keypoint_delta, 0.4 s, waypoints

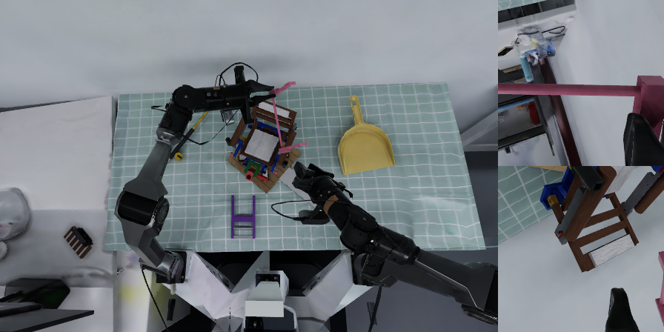R 94 764 230, -38 53 76, -84 -54 -4, 37. L 6 712 421, 90 35 28, -17 -31 94, 13. Camera 1062, -6 95 30, 100 6 0

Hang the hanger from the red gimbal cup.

R491493503495473517497491501 L504504503502501489498493514
